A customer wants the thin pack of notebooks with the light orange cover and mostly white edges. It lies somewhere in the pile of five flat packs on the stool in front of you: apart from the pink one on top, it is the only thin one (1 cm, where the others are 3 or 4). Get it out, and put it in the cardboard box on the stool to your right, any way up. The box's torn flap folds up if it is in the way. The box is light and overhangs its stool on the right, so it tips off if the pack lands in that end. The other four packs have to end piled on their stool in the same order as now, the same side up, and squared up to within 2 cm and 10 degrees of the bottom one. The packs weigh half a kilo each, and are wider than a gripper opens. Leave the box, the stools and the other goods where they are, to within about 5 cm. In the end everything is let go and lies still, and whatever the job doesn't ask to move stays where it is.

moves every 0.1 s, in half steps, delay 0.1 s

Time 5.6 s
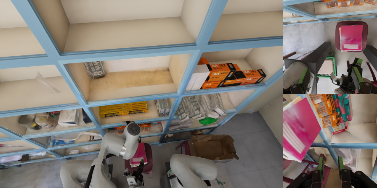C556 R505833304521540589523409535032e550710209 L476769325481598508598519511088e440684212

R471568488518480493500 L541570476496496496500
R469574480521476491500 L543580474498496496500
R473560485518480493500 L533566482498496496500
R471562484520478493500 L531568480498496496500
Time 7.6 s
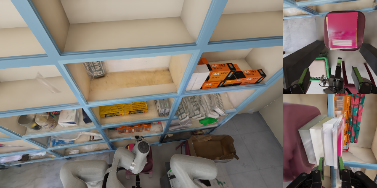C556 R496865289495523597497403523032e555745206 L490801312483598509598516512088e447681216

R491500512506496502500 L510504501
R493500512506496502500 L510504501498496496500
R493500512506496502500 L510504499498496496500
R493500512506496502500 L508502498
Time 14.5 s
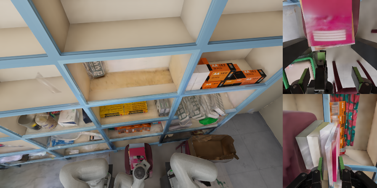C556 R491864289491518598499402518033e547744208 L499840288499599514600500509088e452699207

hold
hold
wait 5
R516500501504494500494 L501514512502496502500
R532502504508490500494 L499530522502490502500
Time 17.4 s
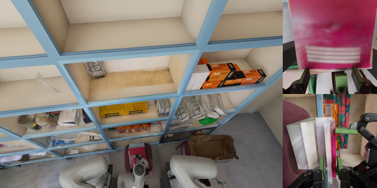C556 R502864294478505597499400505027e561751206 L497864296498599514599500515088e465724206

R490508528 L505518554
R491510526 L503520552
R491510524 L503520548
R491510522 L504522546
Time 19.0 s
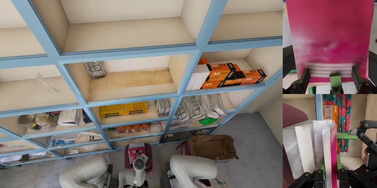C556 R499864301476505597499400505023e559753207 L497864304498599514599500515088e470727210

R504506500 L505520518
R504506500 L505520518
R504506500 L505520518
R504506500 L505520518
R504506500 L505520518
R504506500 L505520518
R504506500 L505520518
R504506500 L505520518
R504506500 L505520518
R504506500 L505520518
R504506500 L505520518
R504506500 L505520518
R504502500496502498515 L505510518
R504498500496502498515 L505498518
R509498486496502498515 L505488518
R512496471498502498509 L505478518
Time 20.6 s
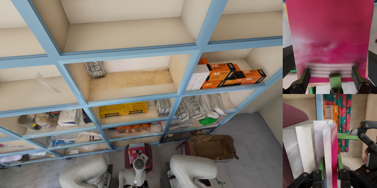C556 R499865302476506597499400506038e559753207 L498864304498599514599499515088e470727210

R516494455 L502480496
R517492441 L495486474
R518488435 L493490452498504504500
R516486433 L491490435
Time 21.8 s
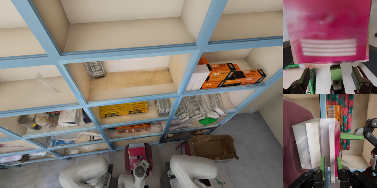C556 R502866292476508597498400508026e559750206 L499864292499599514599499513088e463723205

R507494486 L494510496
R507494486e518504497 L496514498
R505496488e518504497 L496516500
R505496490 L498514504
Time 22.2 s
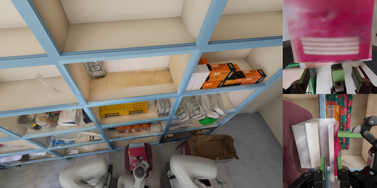C556 R502865291477507597498400507026e559750206 L499865291499599513599500513088e463723205

R504498494 L498510506
L499508510
L499508510
R496498504 L499508510
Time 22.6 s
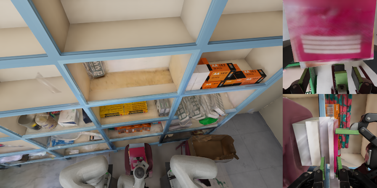C556 R503865290478507597498400507026e560750205 L498866290499599513599500513088e463724205

R494498508 L499508510
R494498508 L499508510
R496500508 L499506510
R498502506 L500504508
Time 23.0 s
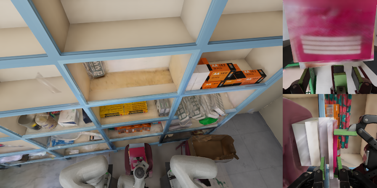C556 R502865290478506597498400506026e561750205 L499866291498599513599500514088e463724205

L500502506
hold
hold
R500504498
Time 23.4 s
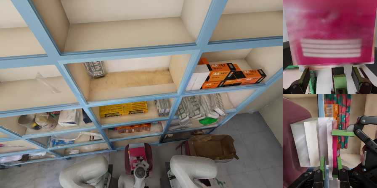C556 R502865291477506597498400505026e561751205 L499867292497599514599501513088e463725205

hold
hold
hold
hold
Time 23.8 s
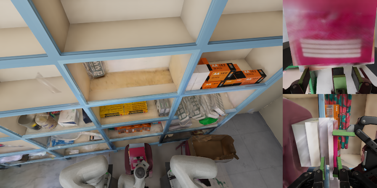C556 R502865290477506597498400506026e561751205 L499867292497599514599501513088e463725205

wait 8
L500498502
L500498508
L499496514
L497498520
R498498508 L494498528
R495498514 L492500534
R495498522 L492502538
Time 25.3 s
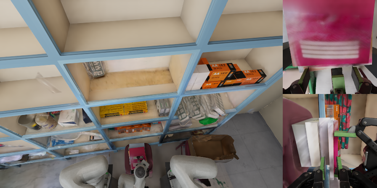C556 R502865291477507597498400506026e561751205 L499866293498599515599500514088e464725206

R493500526 L494504540
R493500526 L494504540
R493502526 L492504546
R495502526 L491504552
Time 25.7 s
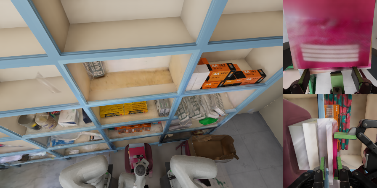C556 R501865295477506597498400506026e561752206 L499866295497599513599501515088e465726207

R495502526 L491504556
R497502518 L491504550
R497502518 L491504548
R497502516 L492504546
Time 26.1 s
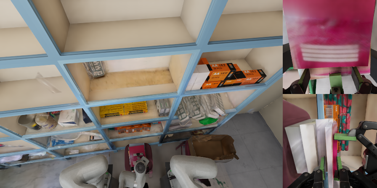C556 R500865297477506597498400506026e561753206 L498866299497599513599501515088e467727208

R497502516 L494504544
R497502518 L494504546
R495502520 L494504546
R497502520e472494504 L494504546
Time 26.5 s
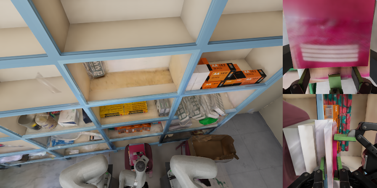C556 R500865299477506597499400506026e560753206 L498866301497599513599501515088e468728208

R497504516e472494504 L492506542
R497504510 L492506538
R498504506 L494506532
R496502502 L494506530
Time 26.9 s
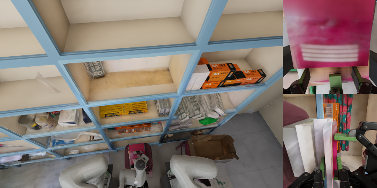C556 R500865301478506597499400506026e559753207 L498866303496599513599502515088e469729209

R496502500500496500474 L494506528
R498502500498498500474 L497506526
R502504498498500500475 L497504520
R504498498500500500488 L499504512
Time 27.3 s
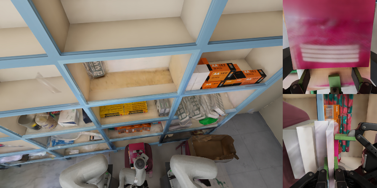C556 R499865302476506597498400506012e558753207 L497866305497599514599501514088e470730209

R504498496500502500488 L502502506
R504498496498502500488
R502498496
R502498494
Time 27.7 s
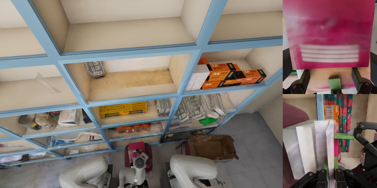C556 R499865302476506597498400506012e558753207 L497866306497599514599501513088e470731209

R502498496
R502498494
R504500494
R504500494
R504500494
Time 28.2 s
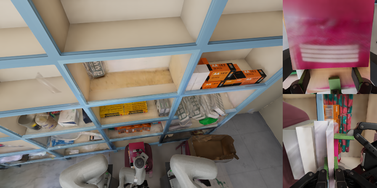C556 R499865302476506597498400506012e557753207 L497866306497599514599501513088e470731209

R504500494
R504500494
R504500494
R504500494
R504500494
R505494490504500500490
R505488486508500498490
R507484478510500499490 L502502496
R508482468512500501490 L502502496
R508484460510502501490 L500502494
R504484458510502501490 L500502494
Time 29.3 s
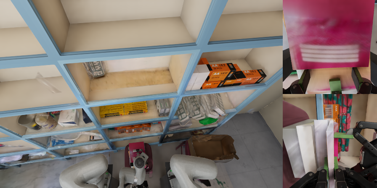C556 R500865300477505597498400505012e557752207 L497866306497599514599501513088e470731209

R502484454510506501490 L500502492e506490504
R503484448510508501490 L500502492e506488504
R503484442508508498490 L501502490
R503484436508510498490 L501502490
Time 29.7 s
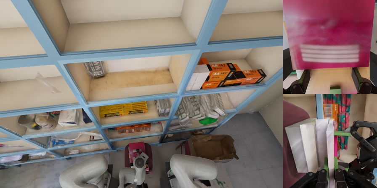C556 R500865294479504598499400504012e556751207 L497866306498599514599501513088e470731209

R505484436508510498490 L501502490
R506484434508510498490 L501502490
R506486430508510498490 L498502492
R508486428506508498490 L498502492
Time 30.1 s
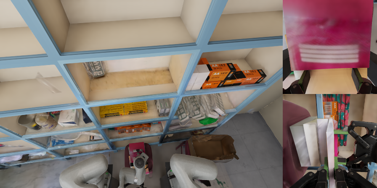C556 R501864288484504599499400504012e554750207 L498866306498599514599500513088e470731209

R510488428504506498490e530506494 L499502490
R510488430e536504492 L501502490
R500500500500500500490 L500500500500500500500
R500500500500500500490
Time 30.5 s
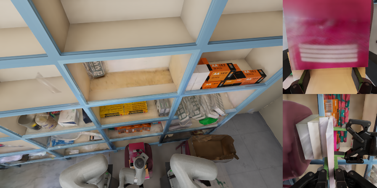C556 R501864280488506599499400506012e554749207 L497866306498599515599500513088e470731209

R497500520
R497498520
R499498520
R499498520e498504502
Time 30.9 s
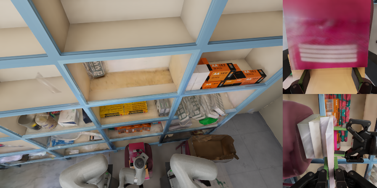C556 R501864280488507599500400507012e554748207 L497866306498599515599500513088e470731210

R499500520e498506502
R499494514508498498490
R502490506514498497490 L500498498
R502490498514496497490
R505490488514496497490 L500496498
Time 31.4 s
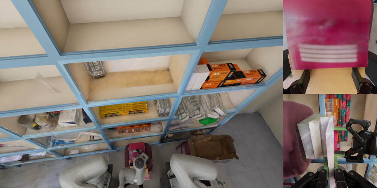C556 R501864280489507599499400507012e553748207 L497866306498599515599500513088e470731210

R503490480512498497490e526524499 L500496496
R503492474510498499490e528522498 L500498496
R502492464508500498490 L500498496
R502492456506500498490 L500498494e506488504
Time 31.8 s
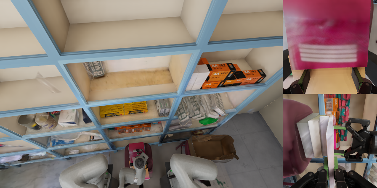C556 R502864279489506599499400506012e553748207 L498866306498599515599500513088e470731210

R505492450 L500498494e506488504
R507490450504500498490e540516492 L500498494
R509488450504502498490e544512492 L502498492
R509486450502502498490 L502498492
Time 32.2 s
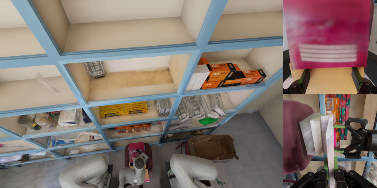C556 R502864274491508599499400508012e554748206 L497866307498599515599501512088e470731209

R509484450 L505498490
R509484450502500496490 L503498490
R509484450502502496490 L502498492
R511484451e538508492 L502498494
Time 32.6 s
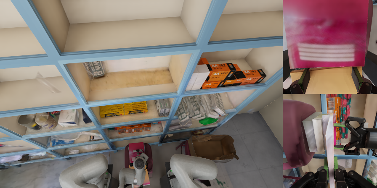C556 R503863268492510599499401510012e556746205 L498866306498599515599500513088e470730210

R510484456502504498490e542512494 L500500496
R510482466 L500500496
R507476478510498499490
R507474484512498499490
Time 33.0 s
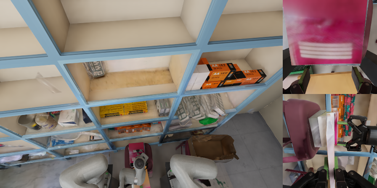C556 R504864262494515599498401515012e558745205 L498866306498599515599500513088e471729210

R507474486512500499490
R507474486510500499490
R505474488510500499490e538518496
R504474494512500499490e538518496
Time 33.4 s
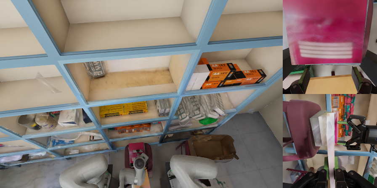C556 R504864259494516599499401516012e559745205 L498866305498599514599500513088e471729210

R504474498512498499490
R504476502514498499490
R506480504514498499490
R504480506514498499490
